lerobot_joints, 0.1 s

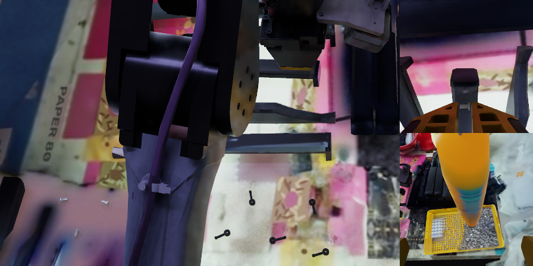R joints -40 40 64 -66 -33 -25, 191 -218 311, 83 0 -56, 0 -100 -1, 93. L joints -12 136 116 -70 0 81, 451 75 44, -1 1 -100, -100 6 1, 6. Camera -109 2 714, 55 22 -81, 12 -98 -18
{"right_j1.pos": -40.5, "right_j2.pos": 40.3, "right_j3.pos": 64.1, "right_j4.pos": -65.9, "right_j5.pos": -32.7, "right_j6.pos": -25.4, "right_grip.pos": 100, "left_j1.pos": -12.1, "left_j2.pos": 136.5, "left_j3.pos": 116.3, "left_j4.pos": -70.2, "left_j5.pos": -0.1, "left_j6.pos": 81.5, "left_grip.pos": 7}

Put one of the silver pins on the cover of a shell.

{"right_j1.pos": -40.5, "right_j2.pos": 40.3, "right_j3.pos": 64.1, "right_j4.pos": -65.9, "right_j5.pos": -32.7, "right_j6.pos": -25.4, "right_grip.pos": 100, "left_j1.pos": -12.1, "left_j2.pos": 137.2, "left_j3.pos": 116.3, "left_j4.pos": -69.8, "left_j5.pos": -0.1, "left_j6.pos": 81.0, "left_grip.pos": 27}
